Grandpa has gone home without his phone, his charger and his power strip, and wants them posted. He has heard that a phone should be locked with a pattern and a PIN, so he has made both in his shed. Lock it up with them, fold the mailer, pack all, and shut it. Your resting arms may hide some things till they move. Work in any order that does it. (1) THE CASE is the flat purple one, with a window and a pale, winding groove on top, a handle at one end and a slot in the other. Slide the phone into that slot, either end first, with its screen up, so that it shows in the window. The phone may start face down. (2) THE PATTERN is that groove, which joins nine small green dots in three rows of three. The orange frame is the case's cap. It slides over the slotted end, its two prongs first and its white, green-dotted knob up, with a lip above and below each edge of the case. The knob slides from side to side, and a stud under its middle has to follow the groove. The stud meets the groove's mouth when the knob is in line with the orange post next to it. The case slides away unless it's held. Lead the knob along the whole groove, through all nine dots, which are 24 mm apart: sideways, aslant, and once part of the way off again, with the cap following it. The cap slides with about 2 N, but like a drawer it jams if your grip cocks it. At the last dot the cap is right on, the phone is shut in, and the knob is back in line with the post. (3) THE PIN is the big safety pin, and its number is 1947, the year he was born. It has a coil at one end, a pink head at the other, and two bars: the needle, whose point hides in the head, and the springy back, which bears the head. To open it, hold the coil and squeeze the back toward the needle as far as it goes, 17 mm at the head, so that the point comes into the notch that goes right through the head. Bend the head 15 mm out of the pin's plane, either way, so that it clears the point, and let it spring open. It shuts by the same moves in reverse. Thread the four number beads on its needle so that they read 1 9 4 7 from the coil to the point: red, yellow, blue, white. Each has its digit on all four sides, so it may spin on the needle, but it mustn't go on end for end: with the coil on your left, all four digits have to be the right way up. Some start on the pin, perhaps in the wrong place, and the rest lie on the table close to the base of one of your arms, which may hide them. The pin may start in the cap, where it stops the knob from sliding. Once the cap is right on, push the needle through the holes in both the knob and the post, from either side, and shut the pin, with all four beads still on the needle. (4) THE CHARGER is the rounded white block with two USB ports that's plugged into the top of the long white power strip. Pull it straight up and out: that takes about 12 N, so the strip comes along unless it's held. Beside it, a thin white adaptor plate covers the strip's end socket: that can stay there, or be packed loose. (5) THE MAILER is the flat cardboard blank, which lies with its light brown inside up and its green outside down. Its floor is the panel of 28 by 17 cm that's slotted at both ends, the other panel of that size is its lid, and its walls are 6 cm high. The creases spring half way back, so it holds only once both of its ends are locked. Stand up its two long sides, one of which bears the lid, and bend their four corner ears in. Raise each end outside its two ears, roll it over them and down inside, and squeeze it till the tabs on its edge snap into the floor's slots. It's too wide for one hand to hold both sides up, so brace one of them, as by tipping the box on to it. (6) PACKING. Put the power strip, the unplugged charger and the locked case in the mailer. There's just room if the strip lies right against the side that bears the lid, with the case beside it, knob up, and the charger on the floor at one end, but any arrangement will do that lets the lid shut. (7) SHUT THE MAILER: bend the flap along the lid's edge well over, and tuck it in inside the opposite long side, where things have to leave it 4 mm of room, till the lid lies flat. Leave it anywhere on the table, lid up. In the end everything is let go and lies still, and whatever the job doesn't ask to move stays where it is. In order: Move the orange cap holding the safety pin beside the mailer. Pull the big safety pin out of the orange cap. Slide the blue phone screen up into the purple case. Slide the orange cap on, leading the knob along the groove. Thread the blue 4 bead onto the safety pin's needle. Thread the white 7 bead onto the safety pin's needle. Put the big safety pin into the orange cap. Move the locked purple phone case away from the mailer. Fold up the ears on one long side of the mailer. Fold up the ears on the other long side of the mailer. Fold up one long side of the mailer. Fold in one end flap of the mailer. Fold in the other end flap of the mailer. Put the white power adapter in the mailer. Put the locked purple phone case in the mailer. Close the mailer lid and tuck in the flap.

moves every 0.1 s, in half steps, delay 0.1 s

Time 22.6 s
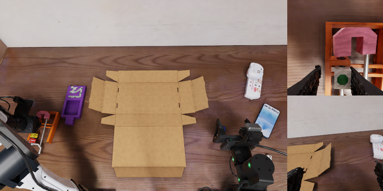C561 R579661314503509600600504497093 L388697326504594533600499492038

L510510503
L510510503
L510510503
L508508501
L506506498
L503506498
L503506498
L504506499
L503506498
L503506498
L503506498
L504506499
L504506499
L503506498
L503506498
L503506498
L503506498
L504506499
L503506498
L503506498
L503506498
L505502494497500500462
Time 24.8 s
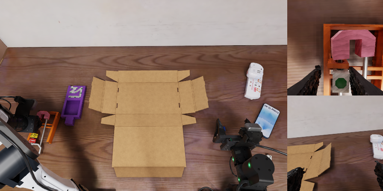C561 R579661314503509600600504497093 L389698326504594533600499491038

L506500491497500500462
L505502489497500500471
L505502489497500500471
L505502489497500500471
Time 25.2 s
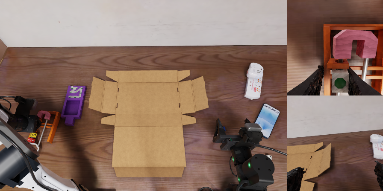C561 R579661314503509600600504497093 L389698326504594534600499491030

L505502489
L505502489
L505502489
L506478491
L504454492
L503414488
L493374488502500506490
L509354496511510515490
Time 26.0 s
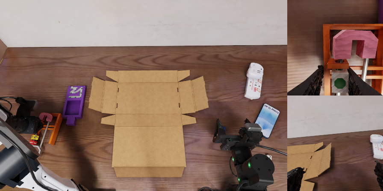C561 R579661314503509600600504497093 L394695321514596525599488492030

L526346506518520521490
L550378511520526520490
L563414516517530517490
L570444511515530514490
